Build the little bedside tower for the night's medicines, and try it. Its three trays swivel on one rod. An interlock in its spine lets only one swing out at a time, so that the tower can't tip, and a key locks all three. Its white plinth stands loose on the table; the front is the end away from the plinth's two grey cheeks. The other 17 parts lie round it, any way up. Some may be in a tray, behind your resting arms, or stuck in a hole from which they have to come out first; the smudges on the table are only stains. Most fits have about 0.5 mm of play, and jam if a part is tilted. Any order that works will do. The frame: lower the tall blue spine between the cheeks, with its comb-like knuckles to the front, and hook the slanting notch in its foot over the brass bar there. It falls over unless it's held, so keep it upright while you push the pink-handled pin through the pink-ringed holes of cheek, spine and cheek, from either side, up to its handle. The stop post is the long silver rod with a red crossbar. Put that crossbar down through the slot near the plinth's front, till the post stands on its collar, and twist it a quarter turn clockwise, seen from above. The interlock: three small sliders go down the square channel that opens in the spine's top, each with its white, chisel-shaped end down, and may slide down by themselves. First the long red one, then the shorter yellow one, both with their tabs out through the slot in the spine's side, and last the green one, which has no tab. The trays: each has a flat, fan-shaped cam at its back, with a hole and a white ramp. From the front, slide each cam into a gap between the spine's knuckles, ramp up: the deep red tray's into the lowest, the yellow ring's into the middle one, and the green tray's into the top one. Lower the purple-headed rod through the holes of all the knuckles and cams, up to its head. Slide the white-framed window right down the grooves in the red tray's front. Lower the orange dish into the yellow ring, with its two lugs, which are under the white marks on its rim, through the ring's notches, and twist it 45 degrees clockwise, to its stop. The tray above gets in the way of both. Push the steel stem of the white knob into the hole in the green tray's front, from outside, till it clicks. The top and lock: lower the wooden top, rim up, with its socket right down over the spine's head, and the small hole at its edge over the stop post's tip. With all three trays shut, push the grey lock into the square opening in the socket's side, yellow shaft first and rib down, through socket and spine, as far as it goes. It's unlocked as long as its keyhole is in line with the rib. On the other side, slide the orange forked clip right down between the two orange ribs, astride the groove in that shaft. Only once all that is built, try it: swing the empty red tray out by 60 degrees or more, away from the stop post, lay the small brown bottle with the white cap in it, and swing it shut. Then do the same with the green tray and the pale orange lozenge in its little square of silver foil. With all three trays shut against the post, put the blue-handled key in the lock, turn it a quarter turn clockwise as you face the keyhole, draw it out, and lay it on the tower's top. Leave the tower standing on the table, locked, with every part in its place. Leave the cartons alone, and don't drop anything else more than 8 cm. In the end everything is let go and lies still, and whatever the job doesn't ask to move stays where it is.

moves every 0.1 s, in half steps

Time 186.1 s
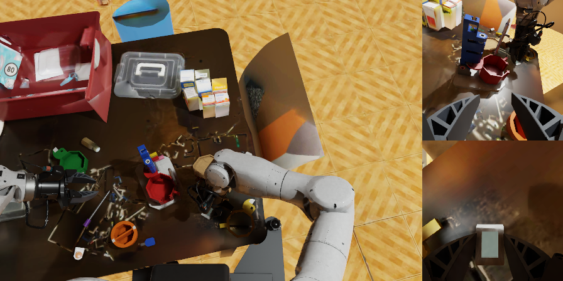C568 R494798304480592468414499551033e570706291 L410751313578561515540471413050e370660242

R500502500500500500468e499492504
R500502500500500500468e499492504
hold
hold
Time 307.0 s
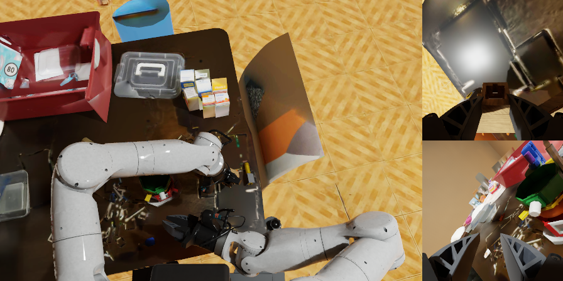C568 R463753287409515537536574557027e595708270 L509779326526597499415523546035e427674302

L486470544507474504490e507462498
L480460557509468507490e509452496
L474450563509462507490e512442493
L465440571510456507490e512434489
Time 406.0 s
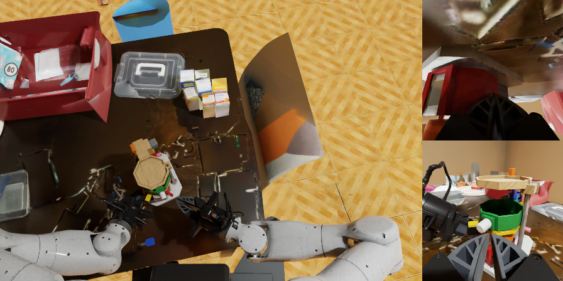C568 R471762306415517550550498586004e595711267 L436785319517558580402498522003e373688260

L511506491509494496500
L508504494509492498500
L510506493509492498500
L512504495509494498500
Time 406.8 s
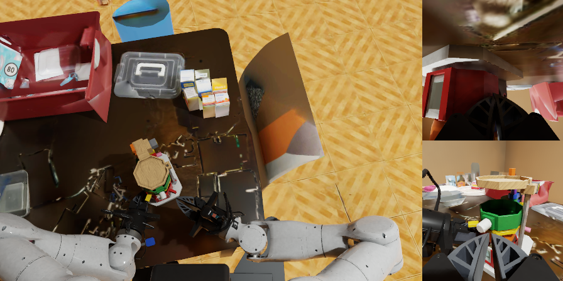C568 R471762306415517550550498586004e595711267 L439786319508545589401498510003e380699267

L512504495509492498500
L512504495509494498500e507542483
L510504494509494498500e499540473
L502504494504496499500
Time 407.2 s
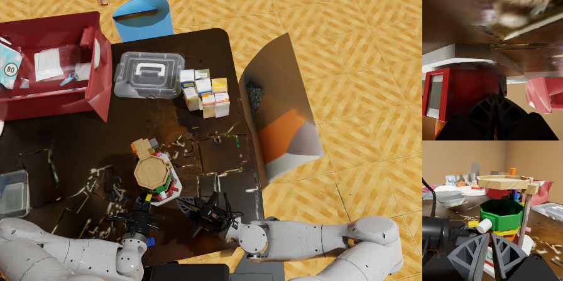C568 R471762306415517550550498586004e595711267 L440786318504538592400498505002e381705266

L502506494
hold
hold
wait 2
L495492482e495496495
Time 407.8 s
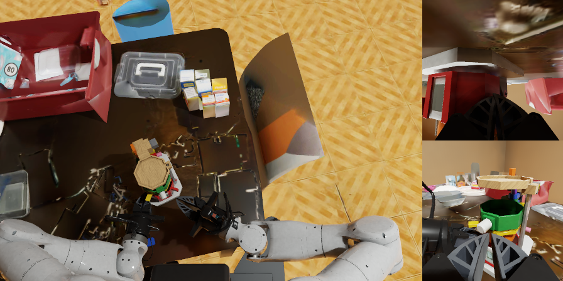C568 R471762306415517550550498586004e595711267 L440786317504538592400498505002e381706265

L486478446e486490484
L485476437e483488479
L489488466e489492487
L496496491
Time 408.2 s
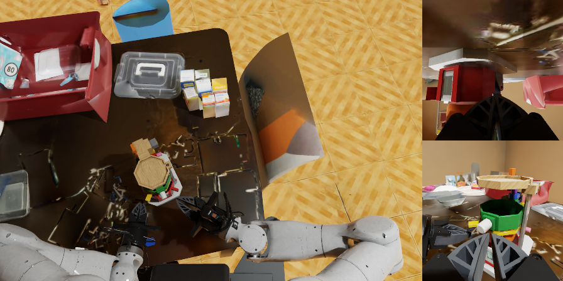C568 R471762306415517550550498586004e595711267 L438782309504538592400498506002e379704262

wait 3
L496500499e499498498
L487502501499500504500e493494490
L475504501498502508500e483484479
L461508499495504511500e474474466
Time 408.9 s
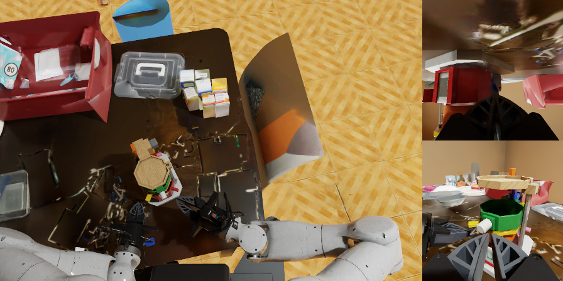C568 R471762306415517550550498586004e595711267 L436783309505540592400495508002e377702259

L449510496492504512500e469466456
L437512495490504514500e468460445
L428516490487504517500e468454437
L418518483485502517500e471448427
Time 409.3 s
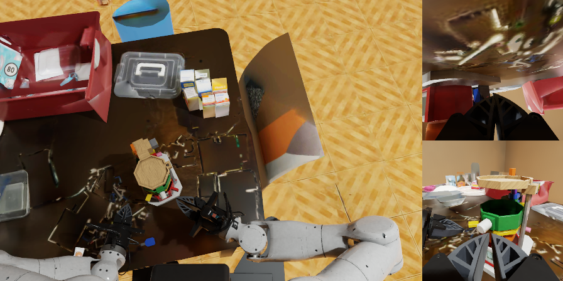C568 R471762306415517550550498586004e595711267 L424786307505548588402485514002e371694248

L413520471479500515500e475444420
L404524456475500514500e481438413
L405520448474498509500e488436409
L402520435471494506500e497434410
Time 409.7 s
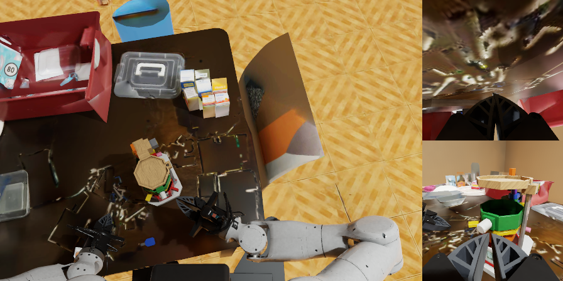C568 R471762306415517550550498586004e595711267 L407792297502564577404481519002e367682231

L409516424470492502500e505436408
L418504429474490497500e514440408
L426498425474490495500e521442412
L435492423477488493500e527446418
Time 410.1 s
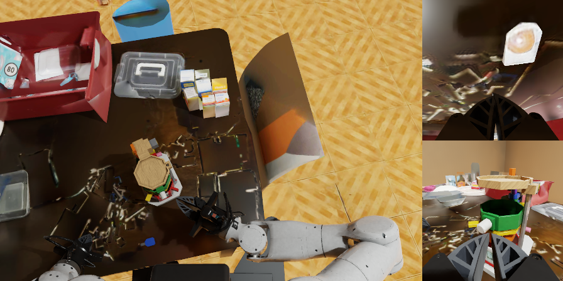C568 R471762306415517550550498586004e595711267 L392794281501579562402488517002e370670214

L447488429480486490500e529452427
L460486435482486489500e530460438
L468484443486486490500e530466446
L478484454490488491500e527474456
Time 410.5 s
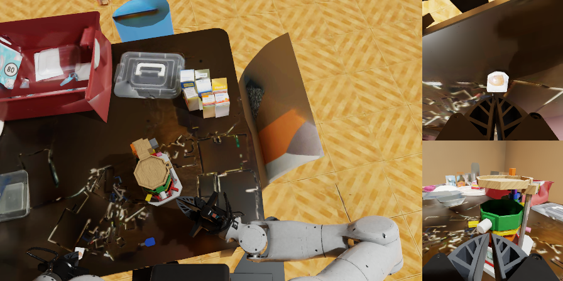C568 R471762306415517550550498586004e595711267 L386792268503586551401497510002e375662202

L486486469493492494500e521480469
L492490483497496497500e513488483
L497496495e506496493
hold
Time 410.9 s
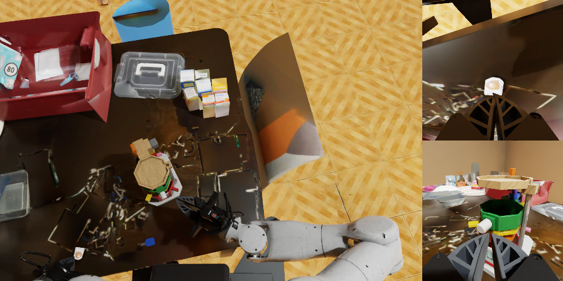C568 R471762306415517550550498586004e595711267 L384790265503587549400500507002e378660198

hold
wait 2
L501506504501500498540
L500514508500502500540
L501518511502502501534
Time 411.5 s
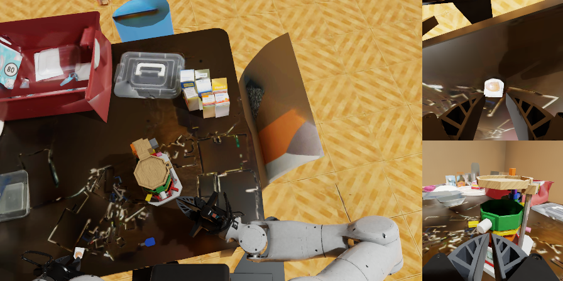C568 R471762306415517550550498586004e595711267 L384792265504587550400500508041e377662200

L503518511502502501514
L503520511500504500505
L502520515
L502522515500504500500
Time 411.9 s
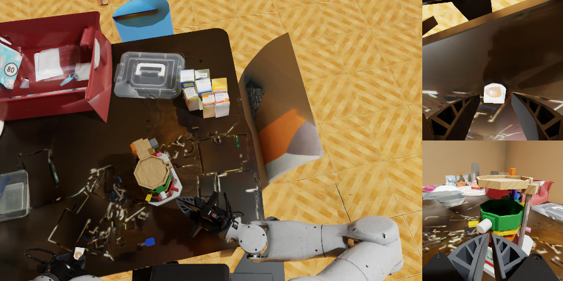C568 R471762306415517550550498586004e595711267 L385796267505587549400500510050e374665203

L503524518
L502516513
L502508509
L499506504502502501500
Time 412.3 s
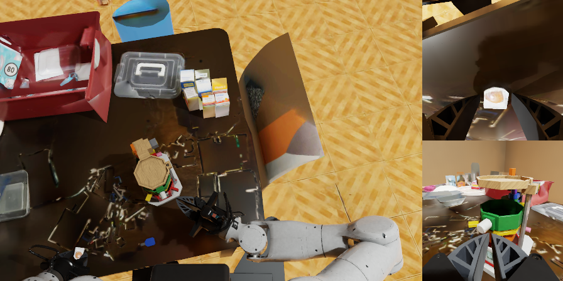C568 R471762306415517550550498586004e595711267 L385799269505587550401500511050e372668206

L499504504502502501460
L499502502500502500460
L500500500500500500464
L500500500500500500473
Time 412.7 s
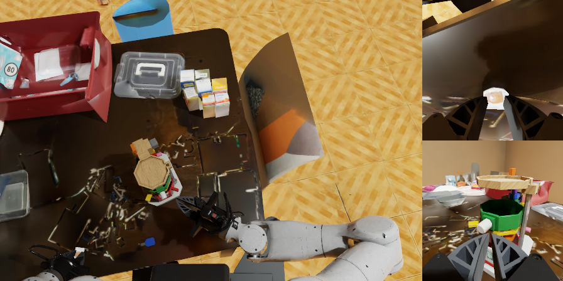C568 R471762306415517550550498586004e595711267 L385799270506586550401500512028e372668206

L500500500500500500473
L500500500500500500473
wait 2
L500490500
L500482500
L500474500
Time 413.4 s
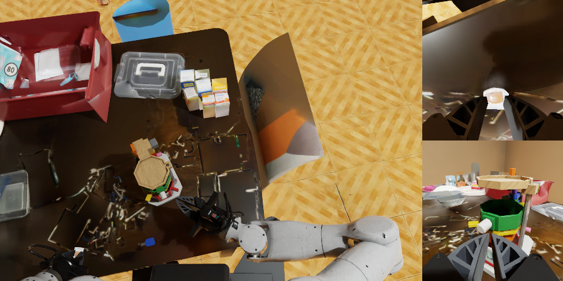C568 R471762306415517550550498586004e595711267 L385797270506587550401500511028e373667205

L500470500
L498468499
L498470499
L498470499
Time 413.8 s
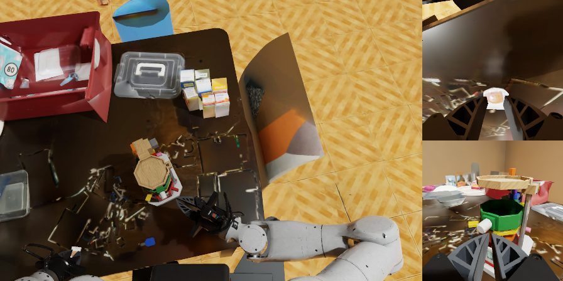C568 R471762306415517550550498586004e595711267 L385791270506587550401500511028e376662200

L500470500
L500470500
L500476500
L498486499
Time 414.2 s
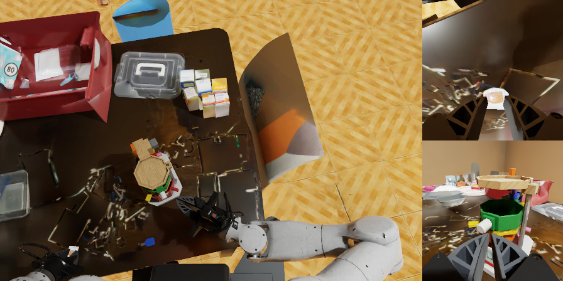C568 R471762306415517550550498586004e595711268 L385786270506586550401500511028e379659197

L500496500
hold
hold
R490504507
R480506513501498498500
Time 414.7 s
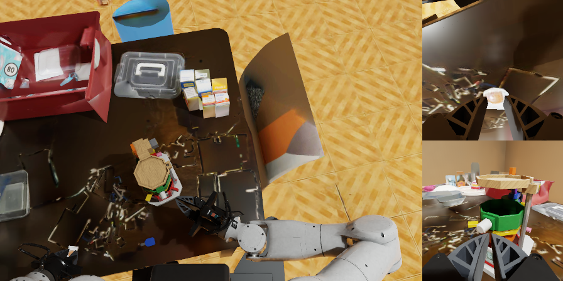C568 R470763306415518550550498586004e594711268 L385785270506586550401500511028e379659197

R480504513
R479502515
R477506516
R480504513
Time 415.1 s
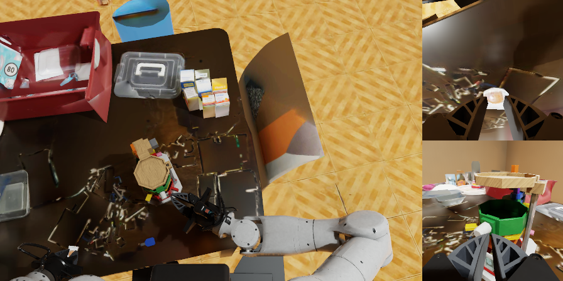C568 R466764309415518549550498587004e591713271 L385785270506586550401500511028e379659197

R480504513
R477504514
R474502505502496501500
R473502494502492501500
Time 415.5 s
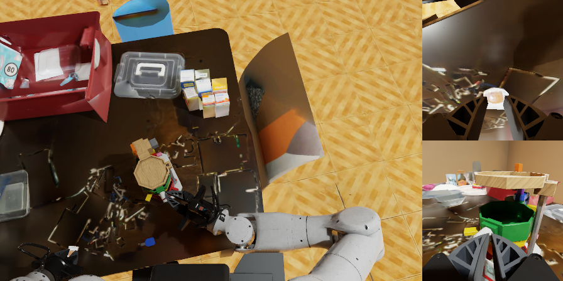C568 R461764310414518548548497588004e587715274 L385785270506586550401500511028e379659197

R472500490501492498500
R472498490501492498500
R470496487500492500500
R472498490500494500500
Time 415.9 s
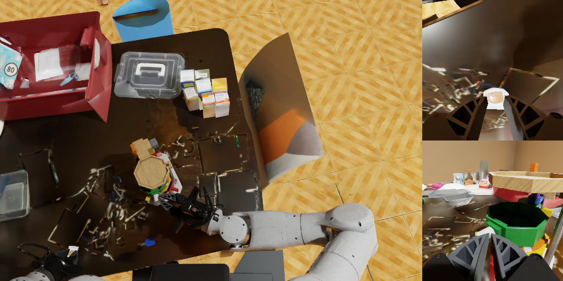C568 R456764308412519543543497590004e584716276 L385785270506586550401500511028e379659197

R476498491500494500500
R474500495500494500500
R471500498501494498500
R470498498502492499500
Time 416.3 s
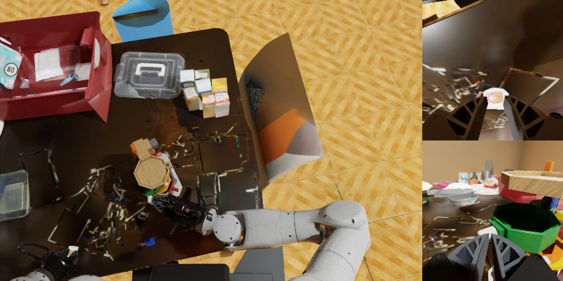C568 R451765306410519539539497592004e580717278 L385785270506586550401500511028e379659197

R470496498502492501500
R470498498500494500500
R470498498500494500500
R469498499500506500500
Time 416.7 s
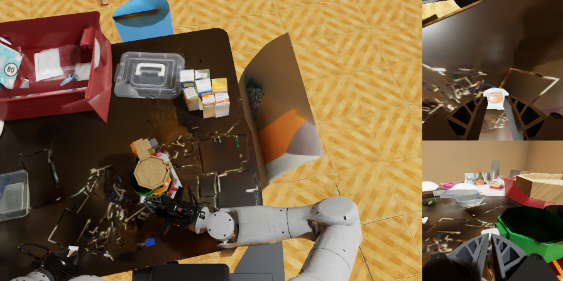C568 R445765306409519537537496593004e576718281 L385785270506586550401500511028e379659197

R470498502500518500500
R466498495499520502500
R477496493499510502500
R476496495500510500500
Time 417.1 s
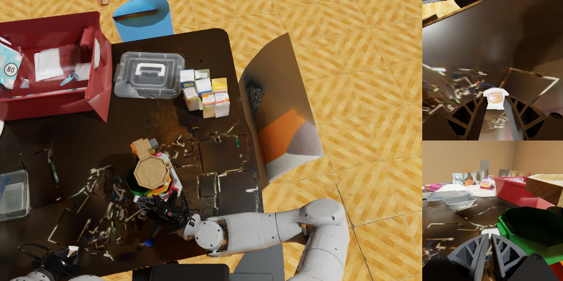C568 R440765306414519547547496588004e570723280 L385785270506586550401500511028e379659197

R476498506500518500500
R467496499499518502500
R475500501500514500500
R474498503500506500500
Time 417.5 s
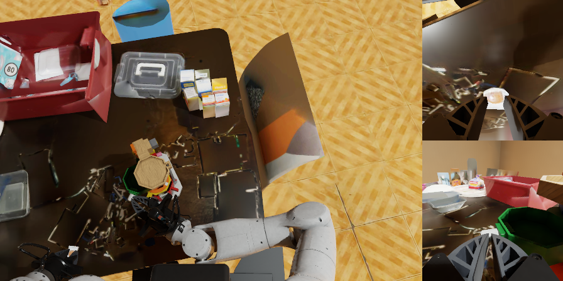C568 R435764307420519556557496582004e563728280 L385785270506586550401500511028e379659197

R474498509
R473498513500504500500
R474500511
R477500508
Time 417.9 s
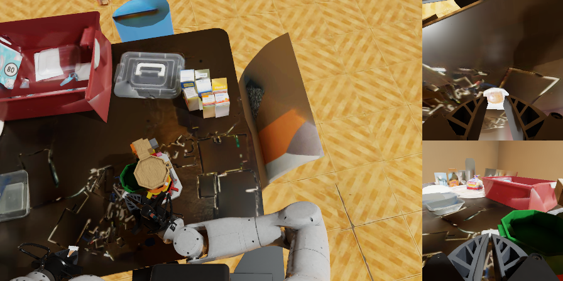C568 R430764309421519558558496581004e558729280 L385785270506586550401500511028e379659197

R481500509498502499500
R481500507
R486498504
R490500506
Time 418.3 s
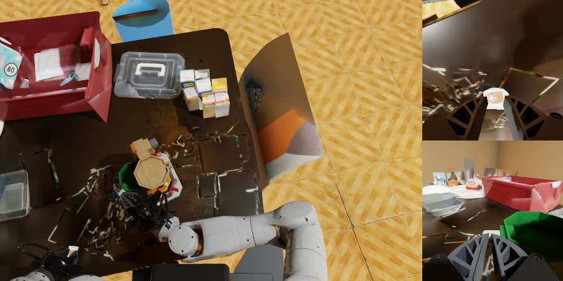C568 R427764310421520558559496581004e555730281 L385785270506586550401500511028e379659197

R490500507
R488500507
R488498507
R490498507
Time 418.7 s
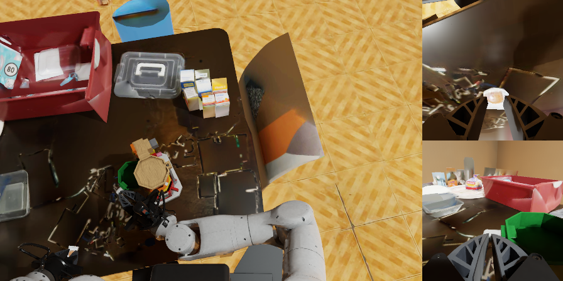C568 R425764311421520558559497581004e553730281 L385785270506586550401500511028e379659197

R491498508
R491500508
R492498506
R492498506
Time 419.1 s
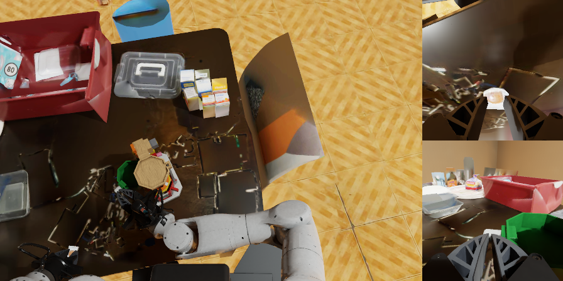C568 R424764313421520558559497581004e551730281 L385785270506586550401500511028e379659197

R492498506
R492498506
R492498506
R492498506
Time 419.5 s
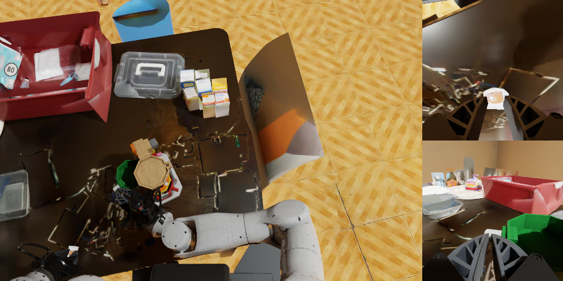C568 R423764313421520558559497581004e550730281 L385785270506586550401500511028e379659197

R492498506
R492498506
R492498506
R495498505
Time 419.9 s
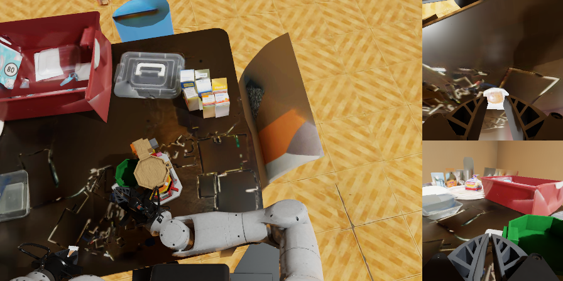C568 R421764314421520558559497581004e549730282 L385785270506586550401500511028e379659197

R497498503
hold
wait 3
R518498487e516504494
R555490460e555506482
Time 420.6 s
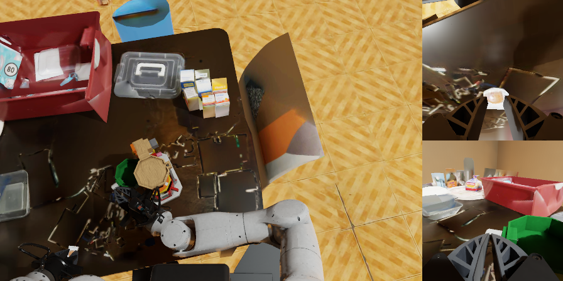C568 R424763313421520558559496581004e551730281 L385785270506586550401500511028e379659197

R566488450e564506479
R536496469e535502487
R510500488
R503502497
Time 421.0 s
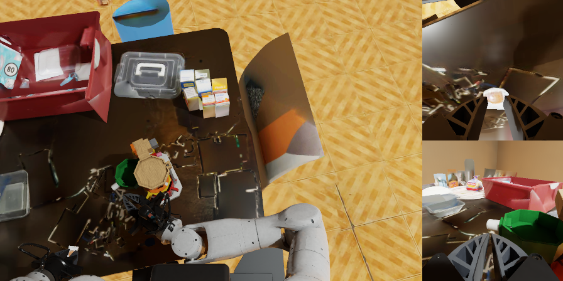C568 R430762308421520558559497581004e558730279 L385785270506586550401500511028e379659197

R503502497
R503502497
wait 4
R509504492500498500500e508496500
R536514469498490499500e540478507
R575522442496480501500e578452512
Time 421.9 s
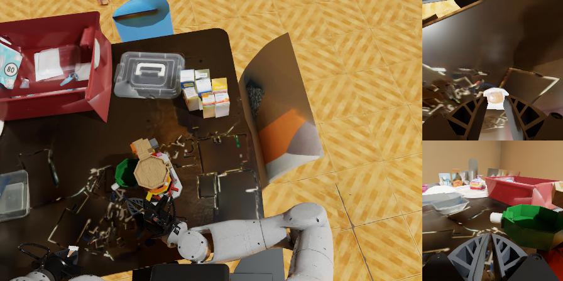C568 R435763303418520554554498584004e564727279 L385785270506586550401500511028e379659197

R611526423489474501500e606428507
R634518415482476503500e618414494
R639498419477484508500e616408479
R625480432476494510500e601416466
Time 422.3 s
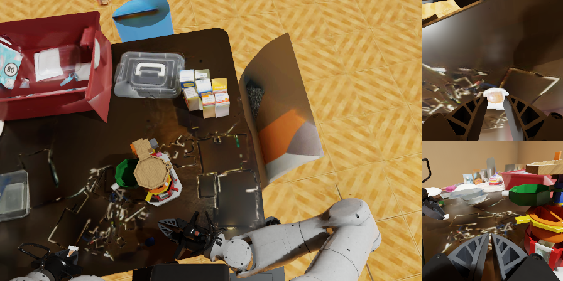C568 R461764286410521538541512590004e585712278 L385785270506586550401500511028e379659197

R596466448478500510500e577432462
R554470470485502508500e547458472
R522486490495502505500e518482488
R504496499
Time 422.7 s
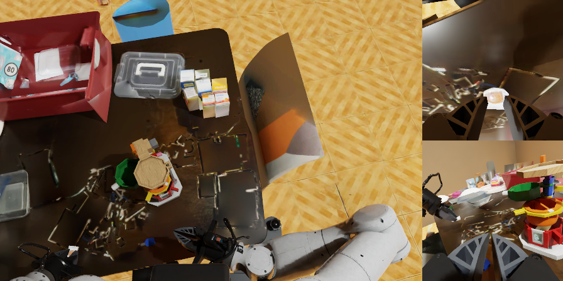C568 R471760280409520537541522589004e594704273 L385785270506586550401500511028e379659197

hold
hold
hold
L508496515501506498490e497504503
L533484553503524497490e488514513
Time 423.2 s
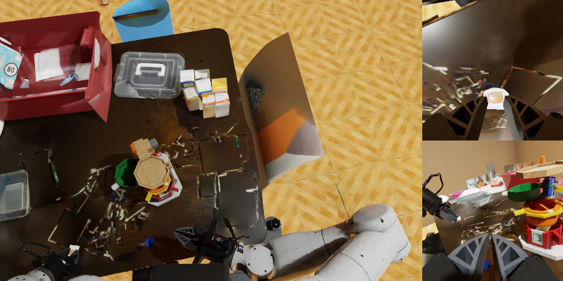C568 R471760281409519537541522589004e594703273 L387785272509587549401501516028e378660198

L563466601506544493490e478528527
L585444632508558494490e470538539
L590420644509564496490e467544549
L590402638510562501490e470542556
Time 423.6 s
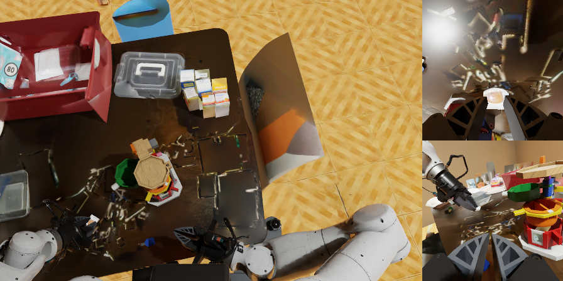C568 R471760281409519537541522589004e594703273 L404773295531585543416504554028e373666206

L580390620511554505490e473538557
L568392596510546507490e479532552
L550408572509532507490e486524544
L529438546507518506490e492514529
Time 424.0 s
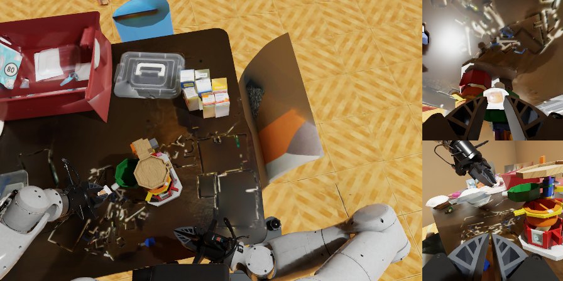C568 R471760281409519537541522589004e594703273 L416754312539585536435498576028e369672215

L511472520503508503490e497506512
L503494505
hold
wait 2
L504502509500502500490e497504512
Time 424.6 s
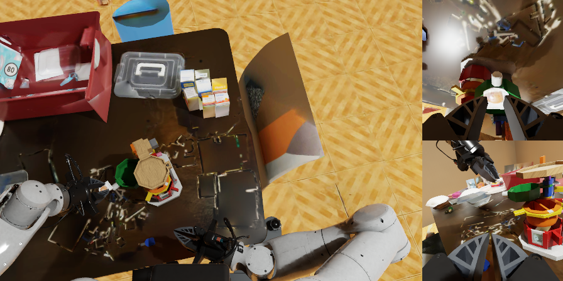C568 R471760281409519537541522589004e594703273 L417752314539585536437496577028e368673218

L518508532498510501490e491514547
L540514555498520501490e487528588
L562516567498524499490e492538608
L568516561497520497490e500540602
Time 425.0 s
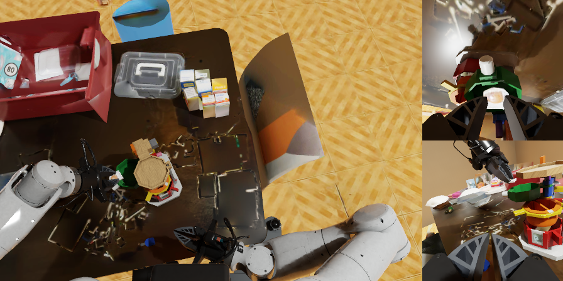C568 R471760281409519537541522589004e594703273 L425755324543586529447498585028e367678232

L553508542499514498490e505528570
L526502520500506500490e504514530
L505502504
hold
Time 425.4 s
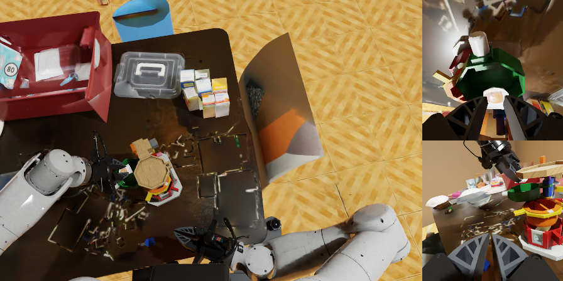C568 R471760281409519537541522589004e594703273 L430756328544586527450498587028e367681240

hold
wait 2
L504506501499500498490
L508514502497500497490
L508516500
